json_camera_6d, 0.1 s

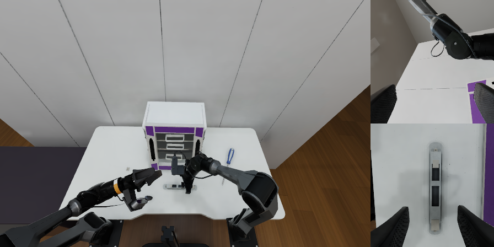R -9 295 823, -30 63 72, 0 -76 66, 55. L -112 186 601, 92 -39 0, 16 37 91, 79. Camera 935, 3 -65 -76
{"right": {"position": [-0.009, 0.295, 0.823], "rotation": [-0.955, -0.196, -0.224, 0.001, -0.755, 0.656], "gripper": 0.055}, "left": {"position": [-0.112, 0.186, 0.601], "rotation": [0.355, 0.842, -0.405, 0.156, 0.374, 0.914], "gripper": 0.079}}

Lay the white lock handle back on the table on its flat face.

{"done": true}
